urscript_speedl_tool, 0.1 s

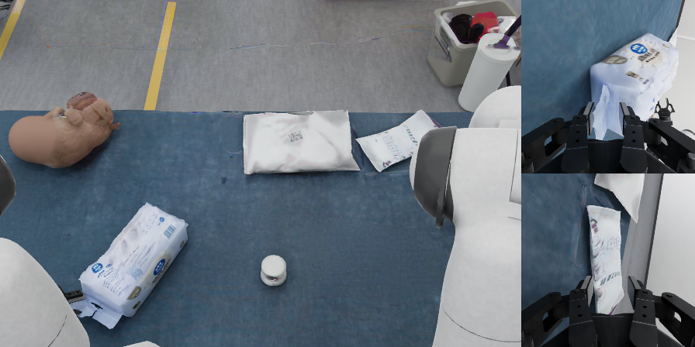R 400 991 709, -37 49 79, -19 -87 45, 41. L -371 1006 360, 73 51 46, 24 -82 52, 30. Camera 1068, 0 83 56, 100 0 0

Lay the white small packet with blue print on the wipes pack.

speedl(in_tool([-0.005, -0.022, 0.012, 0.00, 0.00, 0.00]), a=5) # right
rq_move(132) # right
speedl(in_tool([0.000, 0.000, 0.000, 0.00, 0.00, 0.00]), a=5) # left
rq_move(166) # left
